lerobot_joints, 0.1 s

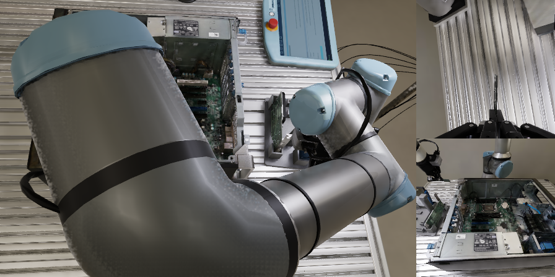R joints 23 -86 119 -107 -114 37, 172 -341 135, -48 10 -87, 86 -17 -49, 3. Camera 11 -16 865, 38 -13 -91, -6 -99 12
{"j1.pos": 22.6, "j2.pos": -86.1, "j3.pos": 119.4, "j4.pos": -106.6, "j5.pos": -113.6, "j6.pos": 37.3, "grip.pos": 4}

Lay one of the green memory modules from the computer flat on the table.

{"j1.pos": 17.1, "j2.pos": -82.0, "j3.pos": 126.5, "j4.pos": -119.9, "j5.pos": -115.1, "j6.pos": 31.5, "grip.pos": 0}
